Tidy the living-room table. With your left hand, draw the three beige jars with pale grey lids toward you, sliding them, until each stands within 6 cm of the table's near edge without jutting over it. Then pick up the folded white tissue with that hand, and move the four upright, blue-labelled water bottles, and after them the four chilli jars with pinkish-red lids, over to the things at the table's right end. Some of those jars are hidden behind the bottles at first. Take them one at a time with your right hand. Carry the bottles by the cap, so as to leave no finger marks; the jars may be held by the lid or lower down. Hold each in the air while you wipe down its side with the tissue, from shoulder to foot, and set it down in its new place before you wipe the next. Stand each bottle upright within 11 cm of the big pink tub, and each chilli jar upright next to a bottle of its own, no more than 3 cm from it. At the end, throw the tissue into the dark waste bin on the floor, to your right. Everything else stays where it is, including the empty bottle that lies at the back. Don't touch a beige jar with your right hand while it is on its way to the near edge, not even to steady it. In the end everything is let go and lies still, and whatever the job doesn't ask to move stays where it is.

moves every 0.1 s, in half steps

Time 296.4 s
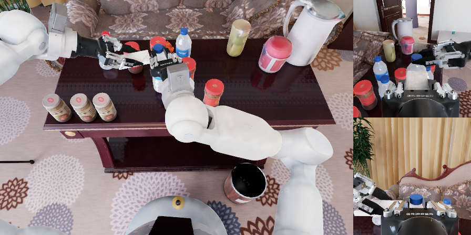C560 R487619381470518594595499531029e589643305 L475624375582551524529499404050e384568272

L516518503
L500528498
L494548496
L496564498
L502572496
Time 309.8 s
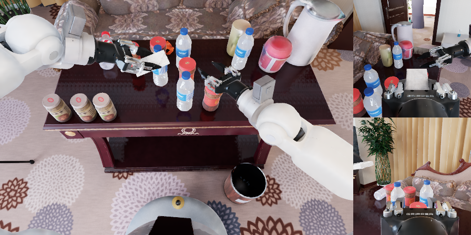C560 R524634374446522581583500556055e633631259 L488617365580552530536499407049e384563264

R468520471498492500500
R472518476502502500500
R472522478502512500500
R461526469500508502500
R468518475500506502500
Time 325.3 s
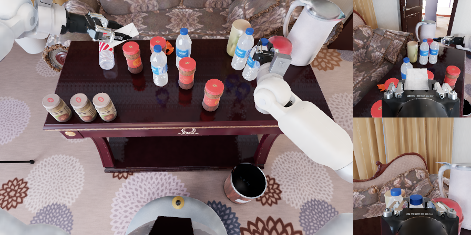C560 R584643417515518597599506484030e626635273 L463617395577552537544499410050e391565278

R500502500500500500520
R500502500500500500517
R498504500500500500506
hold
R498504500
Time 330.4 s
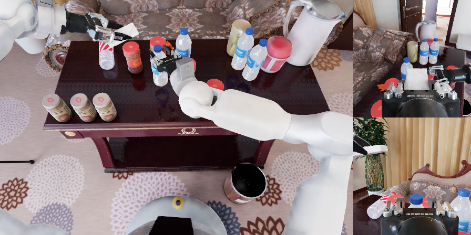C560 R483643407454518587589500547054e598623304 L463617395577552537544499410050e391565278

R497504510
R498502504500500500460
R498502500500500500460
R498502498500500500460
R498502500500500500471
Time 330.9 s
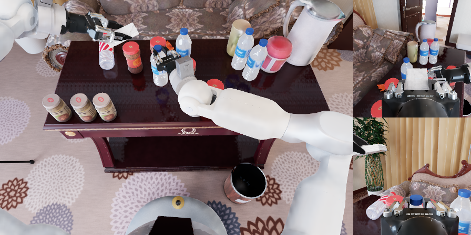C560 R483643408454518587589499546029e597622305 L463617395577552537544499410050e391565278

R498502500500500500471
R498502500500500500471
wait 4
R500480500 L500500500498498504490
R500460500 L498500500497498508490
R500434500 L500500500497500510490
R500412502 L496504500495500510490
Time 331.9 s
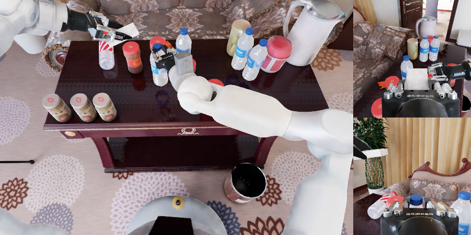C560 R482639407454521587588500547029e597620305 L464617395574556536545499410050e392563279

R500426504506500504490 L496502500496498506490
R502436504 L496502500497498508490
R504442502 L496504500497500510490
R502430504 L498500500497500508490
R504444504 L494500502
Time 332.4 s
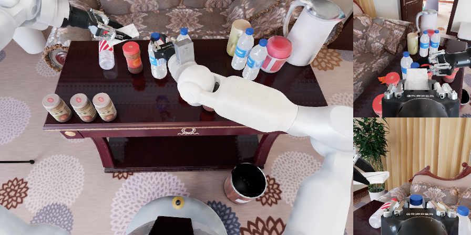C560 R482629408454520587588500547029e597616305 L463617395571561535545499411050e395561279

R504456504 L494502502498498504490
R504458502 L496504500496500506490
R504452504 L498502500496500506490
R502454504
R502458504 L496502500498500504490
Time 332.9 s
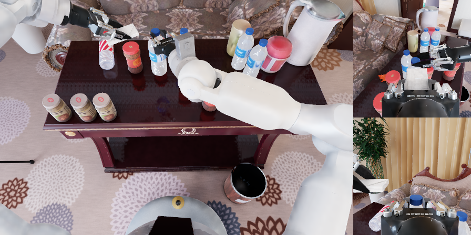C560 R482625408454520587588500547029e597614305 L463617395569564534545499411050e397560280

R502458502
R502458502 L498502500498498504490
R502460502
R502466502
R500472502
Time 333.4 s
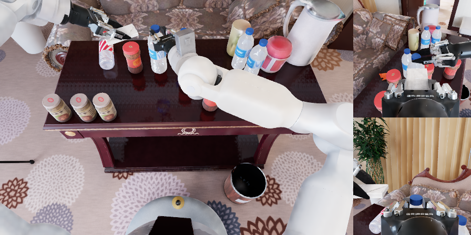C560 R482622408454520587588500547029e597612305 L463617395568565534545499411050e398559280

R500474502
R500474502
R502474502
R502474500
R502482500
R502490500
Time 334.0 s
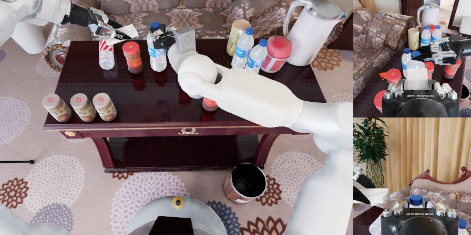C560 R482620408454518587588500547029e597612305 L463617395567566534546499411050e398559280

R502494502
R502494502
hold
hold
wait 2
L515516507498502502490
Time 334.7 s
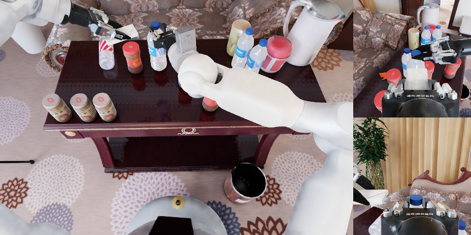C560 R482619408454518587589500546029e597612305 L463618395567566534546499411050e398559281

L531532514
L540538519
L542534519
L537522517
L531512514
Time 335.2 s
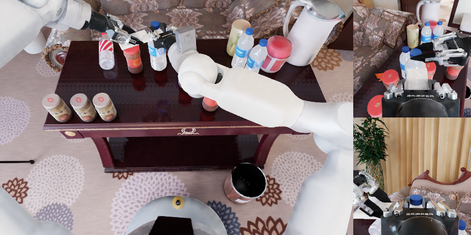C560 R482619408454518587589500547029e597612305 L472626400567567533545499411050e402561287

L515514509
L500524500
L496542496
L498558496
L502570496
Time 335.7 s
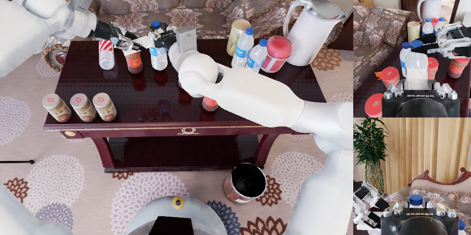C560 R483619409455518587589500546029e597612305 L472634400567566534545500411050e402563289

R496502496 L504568496
R496502496 L504564498
R496502498 L506564500
R498502498 L508564499
L508564499
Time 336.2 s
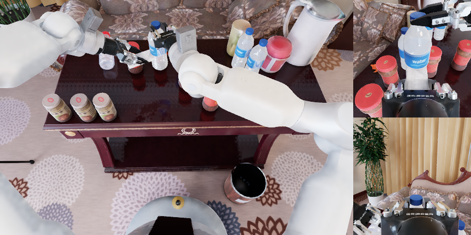C560 R483619408455518587589499546029e597612305 L472651401567567534545500411050e401569293

R496502498 L510558499
R496502498 L510550497
L510538497
L508522497
L508518497
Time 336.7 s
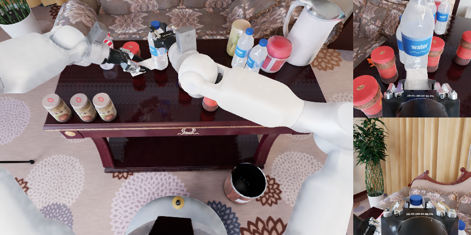C560 R483619408455518587589499546029e597612305 L473660401567567533545499411050e401573296

L508518499
L508522499
L508518499
L506514500
L506512500
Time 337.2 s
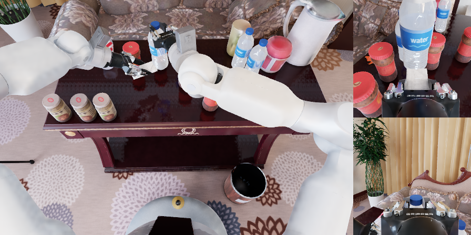C560 R483619408455518587589499546029e597612305 L474665401567567533545499411050e402574297

L506514502
L506512500
L506508500
R500494500 L506504498
R500494500 L506504498
R500496500 L506504498
R500496500 L506504498
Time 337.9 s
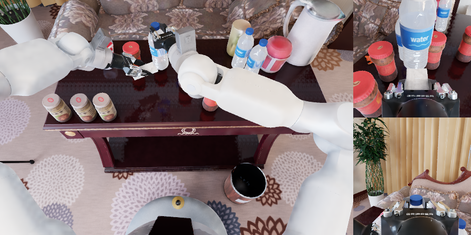C560 R482620408454518587589500546029e597612305 L474666402567566533545499411050e402575298

R500496500 L504504498
R500496500 L502504498
R500496500
R502496500
R502496500
R502496500
R502496502
R502496502
R508474499500502500490 L494492495
R514452499500506500490 L485484491
R526434498502510502490 L477480492
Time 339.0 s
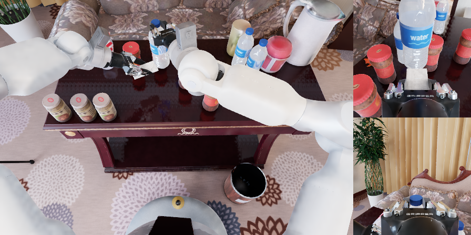C560 R484614407456519588589500545029e597610304 L474664400568566533544499410050e401574297

R536428497504512502490 L471490492
R554450496500514500490 L482476497
R566480497496514498490 L493458507504496500490
R574492496498514498490 L495456508
R578498496500516498490 L497458508
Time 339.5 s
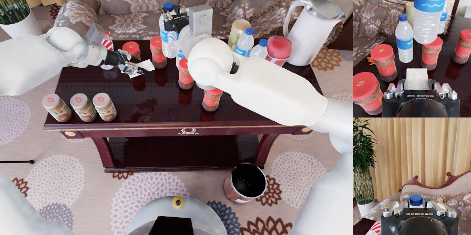C560 R494600405463516592593502537029e601605301 L471660399567567533545499411050e400572294

R580512494498516496490 L501458512502496498490
R576516494496514498490 L505456516
R578520494496512498490 L507456517
R580524494498512498490 L507456517502496500490
R582530493498514498490 L507456517
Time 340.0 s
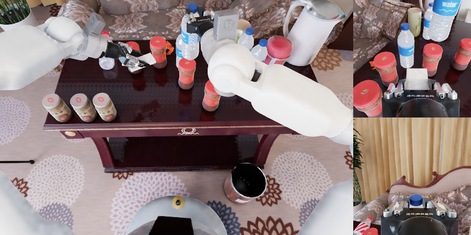C560 R514600402474516595597502526029e612606293 L474652401566567534547498412050e402569293

R578534494496514498490 L509454517504496500490
R578536494496514498490 L507454517504496500490
R578536494496514498490 L507454517504496500490
R578540492496514498490 L507456517504496498490
R578542492496512498490 L507456517502494498490
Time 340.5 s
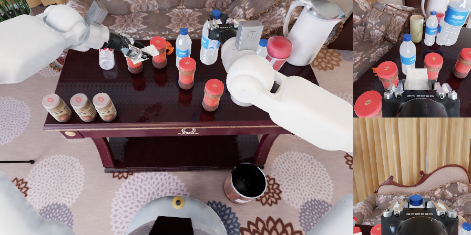C560 R531603399484516597599503516029e620609284 L477644403565567536550498413050e404566293

R578546494496512498490 L507456517
R578546494496514498490 L510452519
R576550492496512498490 L507454517504496500490
R576550494496512498490 L507456517504496500490
R578552494494514498490 L509454515504496500490
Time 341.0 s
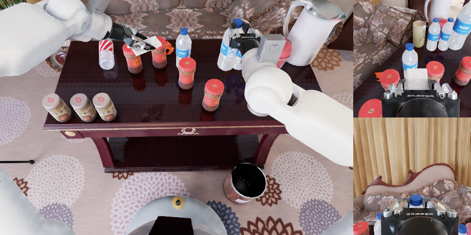C560 R549609397492515599600504507029e627612274 L480637406564567537552498415050e407563293

R574552492494512498490 L507454515
R576552492496512498490 L507454517504496500490
R576554494496512498490 L507456515
R574558494494512498490 L507454515502496500490
R574558494494512498490 L507452515502494498490
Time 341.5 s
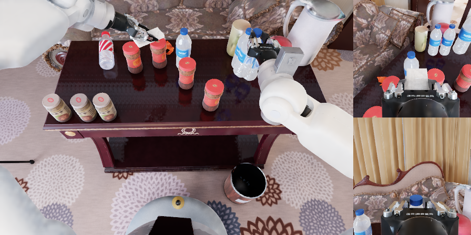C560 R565616395501515599600505498029e632615264 L482629408563567539554498416050e410561293

R574558496494512498490 L509452517504496498490
R574558498494512498490 L507456517
R574560502496514498490 L507454515504496500490
R575560504496514498490 L507454515
R573564508494514498490 L509452515504496500490
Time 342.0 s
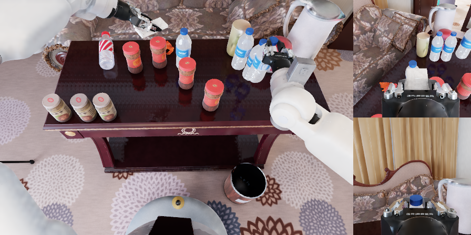C560 R581624395510515598599506489029e635617258 L485621411562567541556499417050e414559294

R573562514494514498490 L507454513
R570562522494514498490 L507454513502496498490e528478496
R568560527494514500490 L507454515e530478496
R543546517494510498490 L499468512
R534544519494508498490 L497470512504496500490
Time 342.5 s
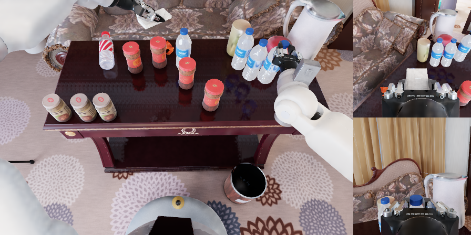C560 R593631400518516597598507481029e635619257 L488615413562567541557498418050e419556294

R532544527494508498490 L499470510
R536546527494508498490 L501466510
R527536514496506498490 L501472508502496500490e518486495
R519540507496504498490 L501474508e519484492
R512548503494504498490 L497476508
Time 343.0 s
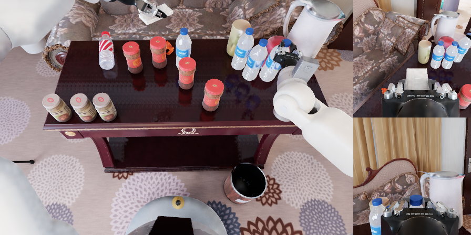C560 R598635405522516596597507477029e634620261 L489611414561567543559498419050e422554294

R510550501494504498490 L497476508
R510544501496502496490 L498478506
R512542501494502496490 L498480504
R512542499494504498490 L498478506
R510542499494504498490 L498478506
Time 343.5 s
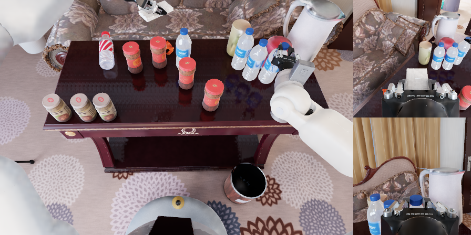C560 R599638406522516596597507476029e633621262 L490610415560567543559498419050e424554294

R510542499494502498490 L498480506e511488493
R512534499 L498484504e509490493
R512528497 L494486504
R512526495 L494484504
R510526495 L494486504
